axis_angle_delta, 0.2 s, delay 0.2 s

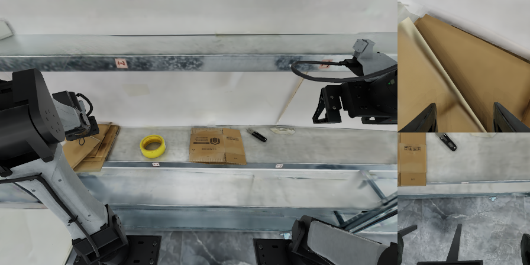R 188 -275 315, 47 -1 -88, -2 -100 0, 98. L 386 485 82, 56 49 -66, 56 -82 -13, 47. Camera -94 12 547, 71 3 -70, 3 -100 -1

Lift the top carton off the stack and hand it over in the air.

left position: 0.0 0.7 -1.2; rotation: 0.06 -0.12 0.99 0.5; gripper: 4.6
